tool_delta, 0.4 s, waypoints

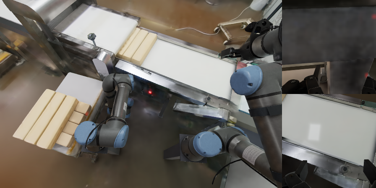R 440 493 451, 4 87 49, 100 1 -10, 88. L -335 1283 623, -85 38 36, 39 -1 92, 53. Camera 920, 2 89 46, 100 -2 0

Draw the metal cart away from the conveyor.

L505489514502501499499
